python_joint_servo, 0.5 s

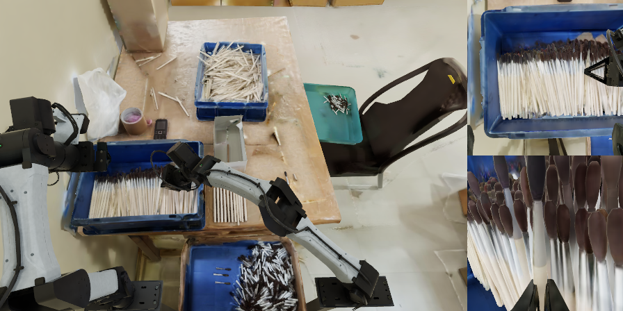R joints 54 160 143 -32 -20 64, 347 251 67, 9 70 -71, 0 -71 -71, 8. L joints 13 76 98 -84 6 11, 270 376 355, 48 0 -88, 2 -100 1, 98. Camera -112 26 950, 55 -2 -84, -2 -100 1
right.servo_j([0.948, 2.785, 2.492, -0.553, -0.345, 1.119])
right.gripper.move(0.008)
left.servo_j([0.231, 1.331, 1.719, -1.473, 0.109, 0.186])
left.gripper.move(0.098)

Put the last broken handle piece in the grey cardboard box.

right.servo_j([0.947, 2.795, 2.517, -0.564, -0.345, 1.118])
right.gripper.move(0.019)
